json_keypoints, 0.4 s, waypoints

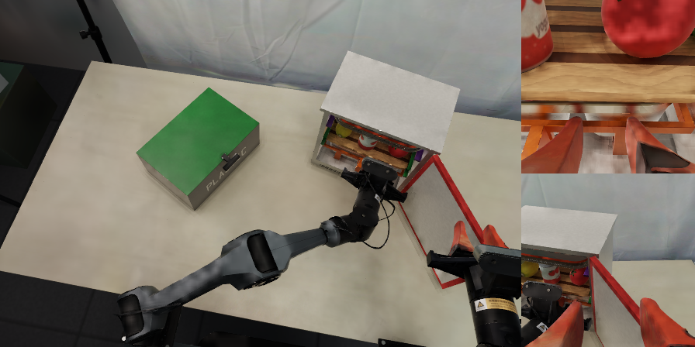R 220 -293 356, 95 -2 -30, -2 -100 3, 40. L 455 -197 88, 87 -26 -42, -28 -96 2, 29. Camera -19 33 970, 42 7 -90, 17 -99 0
{"right": {"points": [106.0, -290.4, 392.5, 220.9, -263.0, 355.5, 219.9, -323.4, 357.2]}, "left": {"points": [351.1, -165.4, 138.8, 448.2, -220.5, 88.4, 462.1, -173.2, 87.4]}}

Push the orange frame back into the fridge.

{"right": {"points": [106.1, -290.3, 392.6, 220.9, -263.0, 355.5, 219.9, -323.4, 357.2]}, "left": {"points": [352.8, -165.7, 139.6, 451.0, -219.3, 89.7, 464.4, -171.5, 89.2]}}
